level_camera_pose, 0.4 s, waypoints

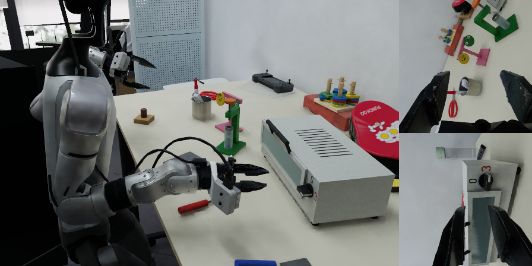R 126 394 633, 99 8 13, -8 100 -2, 26. L -149 308 1060, 94 35 0, -30 81 -50, 59. Camera 510, 0 42 91, 100 0 0
R531599408599508513492600498026 L463577515594535500470581450059

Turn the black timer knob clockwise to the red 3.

done
